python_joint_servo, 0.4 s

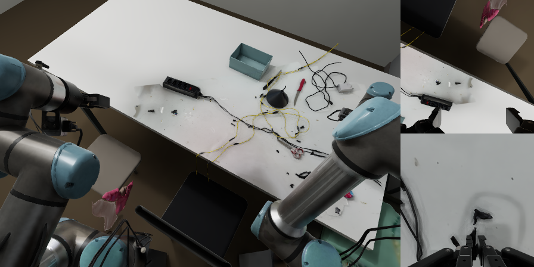R joints 48 -65 106 -131 -104 89, 475 -636 43, -16 -18 -97, 76 -65 -1, 11. L joints 72 -126 112 -104 -82 -16, 378 355 427, 48 -1 -88, 1 100 -1, 88. Camera 0 49 952, 49 -1 -87, 1 -100 2
right.servo_j([0.845, -1.131, 1.847, -2.285, -1.815, 1.545])
right.gripper.move(0.011)
left.servo_j([1.253, -2.194, 1.951, -1.807, -1.436, -0.279])
left.gripper.move(0.088)

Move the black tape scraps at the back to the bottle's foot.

right.servo_j([0.828, -1.104, 1.871, -2.343, -1.815, 1.527])
right.gripper.move(0.026)
